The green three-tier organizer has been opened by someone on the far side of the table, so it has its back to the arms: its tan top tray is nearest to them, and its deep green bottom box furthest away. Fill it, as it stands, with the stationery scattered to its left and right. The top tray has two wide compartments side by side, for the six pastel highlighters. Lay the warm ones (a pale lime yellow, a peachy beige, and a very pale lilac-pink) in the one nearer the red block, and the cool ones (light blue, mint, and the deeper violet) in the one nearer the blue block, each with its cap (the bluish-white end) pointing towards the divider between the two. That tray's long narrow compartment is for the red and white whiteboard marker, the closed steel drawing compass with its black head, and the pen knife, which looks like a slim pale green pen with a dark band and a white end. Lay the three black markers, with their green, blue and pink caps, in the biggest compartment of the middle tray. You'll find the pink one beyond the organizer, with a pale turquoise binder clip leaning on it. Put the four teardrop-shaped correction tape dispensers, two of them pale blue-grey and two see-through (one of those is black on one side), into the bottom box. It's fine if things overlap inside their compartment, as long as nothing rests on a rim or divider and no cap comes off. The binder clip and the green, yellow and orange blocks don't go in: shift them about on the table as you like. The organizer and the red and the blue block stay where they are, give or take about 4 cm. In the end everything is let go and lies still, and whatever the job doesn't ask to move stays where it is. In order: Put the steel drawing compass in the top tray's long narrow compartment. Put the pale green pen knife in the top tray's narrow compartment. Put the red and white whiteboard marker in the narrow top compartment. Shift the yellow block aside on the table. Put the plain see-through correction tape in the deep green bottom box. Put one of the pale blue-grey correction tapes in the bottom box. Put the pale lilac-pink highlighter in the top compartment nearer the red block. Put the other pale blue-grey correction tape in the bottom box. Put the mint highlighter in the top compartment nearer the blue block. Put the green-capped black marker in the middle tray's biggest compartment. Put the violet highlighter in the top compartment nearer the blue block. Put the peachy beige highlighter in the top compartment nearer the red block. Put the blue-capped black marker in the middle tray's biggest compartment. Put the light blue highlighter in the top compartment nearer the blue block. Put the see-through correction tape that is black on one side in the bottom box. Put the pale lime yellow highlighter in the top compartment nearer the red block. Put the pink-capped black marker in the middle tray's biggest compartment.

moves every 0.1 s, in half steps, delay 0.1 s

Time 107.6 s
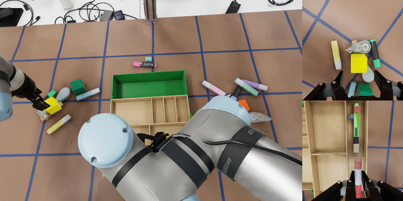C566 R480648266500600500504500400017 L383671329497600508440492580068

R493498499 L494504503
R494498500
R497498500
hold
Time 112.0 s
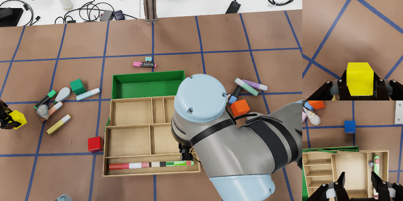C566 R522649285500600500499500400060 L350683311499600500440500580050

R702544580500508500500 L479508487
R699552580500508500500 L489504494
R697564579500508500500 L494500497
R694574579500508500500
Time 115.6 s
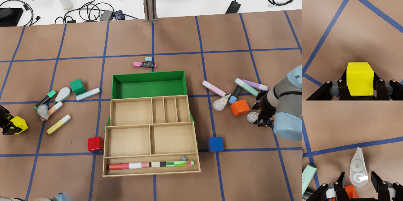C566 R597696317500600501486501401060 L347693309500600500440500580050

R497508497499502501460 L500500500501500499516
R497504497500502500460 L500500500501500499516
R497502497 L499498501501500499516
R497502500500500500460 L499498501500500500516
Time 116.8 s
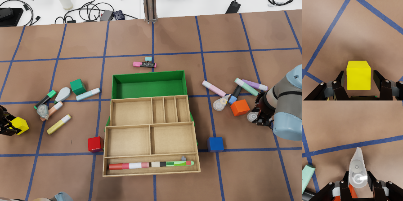C566 R596693316500600500485500401042 L347689310501600500441500581066

R449338520501476501490 L536434549510576482500
R408342533501458501490 L550452566511604472500
R374354542501444501490 L560466579511624466500
R346380551500434500490 L564476586507636462500
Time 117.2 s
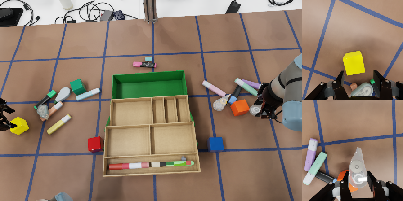C566 R589675319500600500496500400042 L351681316509600502470501595066

R327400557500426500490 L567484589501642459500
R314424561500424500490 L564488583497634460500
R307444562500422500490 L561492577493626465500
R303466564500420500490 L550496560491600472500
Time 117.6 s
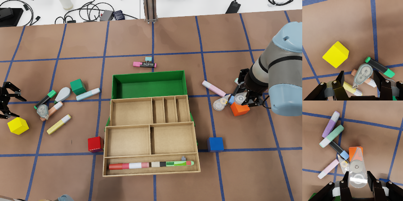C566 R569664326500600500526500404042 L359679326524597492527501596066

R300480564500420500490 L539498546493578479500
R298496565500422500490 L524500529494550486500
R296506565500422500490 L514502517497530492500
R296514565500422500490 L509502508499516496500
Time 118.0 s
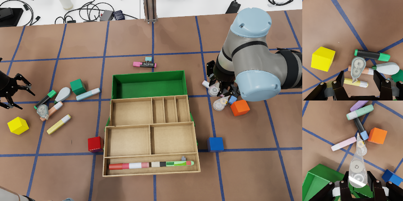C566 R545663334500600499556500417042 L363678331528594481555500584066

R296518565500422500490 L504504504500508497500
R307518562500428500490 L503504500
R319518558500432500490 L503504500
R355514548500446500490
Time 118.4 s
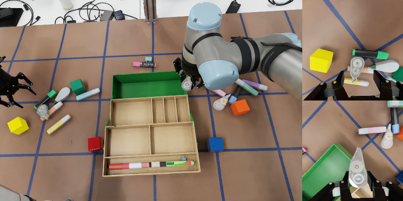C566 R521665342500600499579500438042 L364678332528594480557500582066

R386510536500458500490
R427506523500472500490
R456502513500482500490
R476500507501490499490
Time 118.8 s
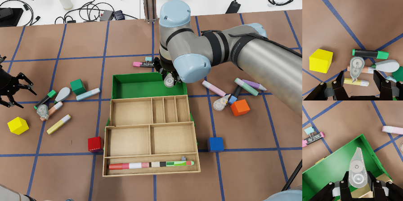C566 R509667346500600499588500452042 L364679332529594480558500582066

R489498503
R494498503
R496496501
R499496501
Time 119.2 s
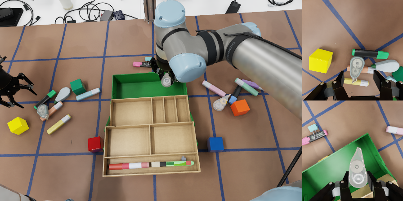C566 R507667346501600500589499454042 L364679332529594480558500582066

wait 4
R500510500 L501502499499510501500
R500522500 L504508499499520501500
R503548500500500503490 L511526494500536503500
R504576499 L518544493501550501500
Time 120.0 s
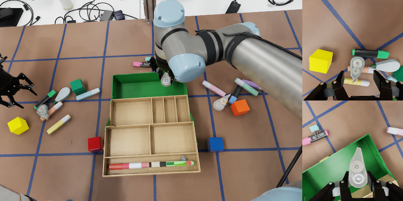C566 R507667347501600500589500454042 L364679331527594479561500579066

R506598497499498501490 L521566487501544501500
R506612497 L524582481501532501500
R506614497 L521578481501520501500
R504614496 L518570481500510500500
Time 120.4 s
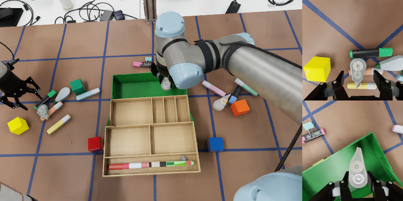C566 R507678347500600500589500455042 L367687330523594475574500568066

R503600497 L515558484
R503588497 L513548487
R503570497 L508534491
R503558497 L506522494
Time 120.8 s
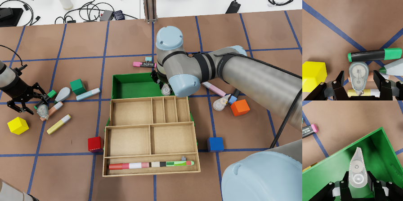C566 R507690347500600500589500455042 L368693328522594475575500566066

R503542497 L504514496
R503528497 L503508497
R503518497500500500514 L501506499500500500460
R503512497500500500509 L500502500500500500460
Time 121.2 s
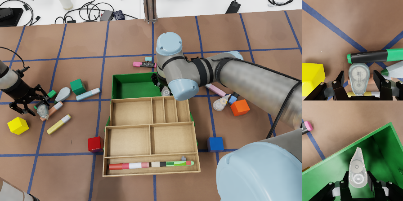C566 R507694347500600500589500455042 L369695328522594475575500566066

R503508497500500500509 L500500500500500500460
R501506499500500500509
R501502499500500500508 L500498500500500500460
L500498500500500500460
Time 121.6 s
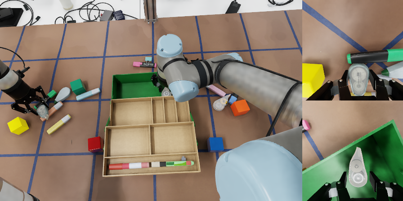C566 R508695346500600500589500455051 L369695328522594475575500566048

L500498500500500500460
L500498500500500500460
hold
hold
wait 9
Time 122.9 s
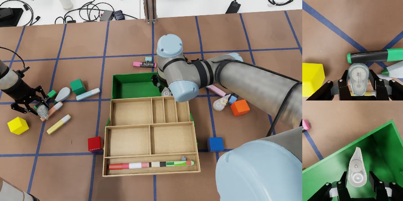C566 R508695346500600500589500455051 L369695328522594475575500566048

R500488500 L497490503
R500476500 L494478506
R500446500 L509456514501504501490
R500420500 L526438520503508503490
R503380500499498501500 L572432526506516506490
R506348500499496501500 L615430529509524508490
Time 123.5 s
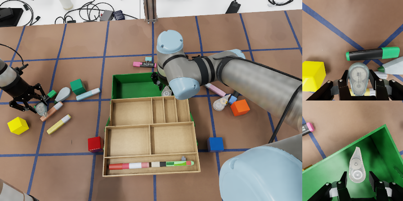C566 R508688346500600500589500455051 L371690330521595475576500564048

R533346501500476500500 L652434531511530508490
R561352504500458500500 L676436532513534510490
R596398505500432500488 L690438532516536510490
R622442507500414500488 L695440532516538510490
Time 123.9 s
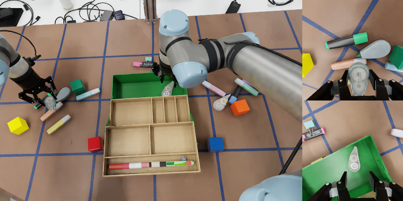C566 R512670347500600500594501466051 L389681334514596478584500554048

R639484507500400500488 L700440534517538508490
R649514506499392499490 L701442532517538508490
R653532507499388499500 L701444535517538508490
R654540509500386500500 L703446536518538507490
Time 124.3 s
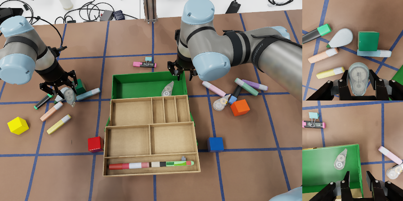C566 R528668348500600500600500507039 L412674338507598483592500540048

R654546509500386500500 L704452535518538507490
R654550509500386500500 L705456536518538507490
R641548507500394500500 L707464535518538504490
R632546506500402500500 L707474535518538504490
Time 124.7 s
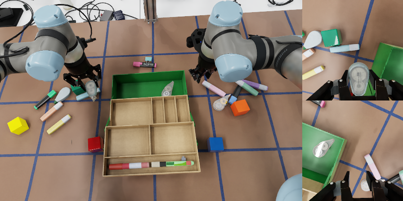C566 R544672349500600500588500547039 L434669342503599489596500527048

R603536503500422500500 L694482534517536503490
R579530502500440500500 L680488531516534501490
R551522500497462500500 L644494524513526501490
R530516498497478500500 L612498517510520501490
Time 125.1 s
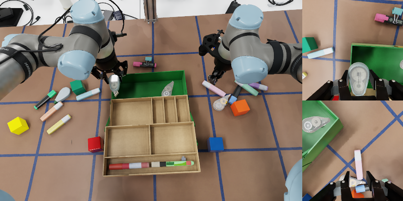C566 R559676350500600501565500576039 L459666347500600497599500510048

R517512497497488500500 L571502511506514500490
R508510497 L542504505503508500490
R506508497 L523504503
R503506497 L510504501
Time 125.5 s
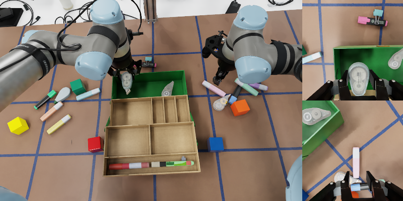C566 R560677350500600500561500579039 L468665348500600500600500505048

R503506497 L504504501
R500504497 L503504500
L500504500
hold
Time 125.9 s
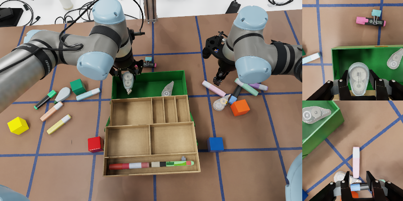C566 R561678350500600499561501579039 L468666349500600500600500504048

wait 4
R499510501 L501510501500504500490
R497520503 L501520504500508500490
R496548504 L501546507500514500490
R493572504503502500500 L501570507499518501490
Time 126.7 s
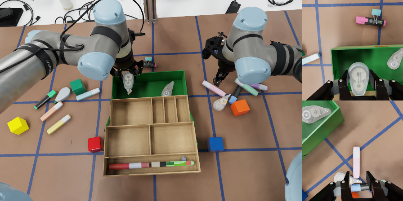C566 R561679350500600499561501579039 L469667349500600500600500502048

R493582504 L501592507499516501490
R494586503 L501608504500512500490
R496576501 L500614503501506501490
R497564500 L500614500
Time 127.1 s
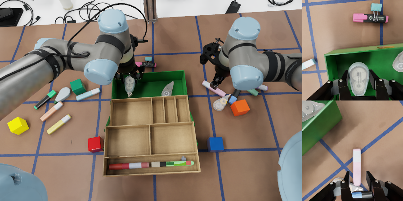C566 R560689351500600500562500579039 L469678350500600499600500496048

R499552501 L499600499
R499542501 L500586497
R499530501 L500568497
R500518500 L501556499
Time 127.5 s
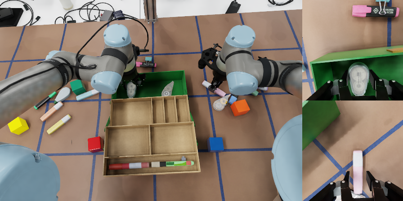C566 R560695351500600500562500578039 L469689350500600500600500496048

R500510500 L501538499
R500506500 L501524499
R500504500500498500461 L500514500500500500514
R500502500500498500461 L500508500500500500509
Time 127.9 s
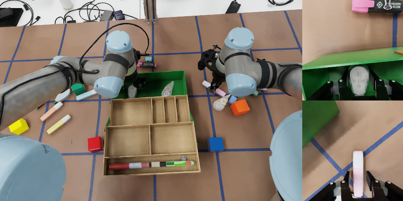C566 R560696351500600500562500578039 L469694350500600500600500496048

R500502500500498500461 L500504500500500500509
L500502500500500500509
R500500500500500500473 L500500500500500500509
R500500500500500500477
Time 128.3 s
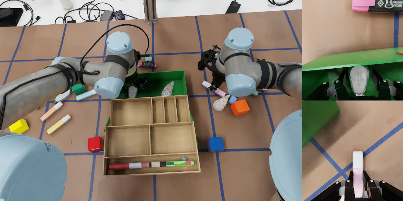C566 R560696351500600500561500579023 L469695350500600500600500496057

R500500500500500500477
R500500500500500500477
R500486500 L500484500
R500474500 L500470500
R489446492500510500490 L500432500
R480418486500520500490 L501398501
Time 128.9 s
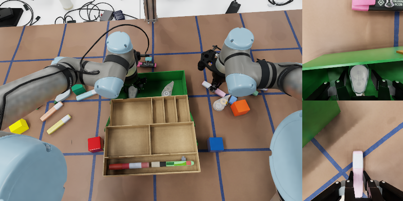C566 R560695350500600500561500579023 L469694349500600499600500496057

R453396468500544500490 L492356503500504500500
R430384448500564500490 L483322503500506500500
R412378433500580500490 L435338503500522500500
R400374422500590500490 L388362502500536500500
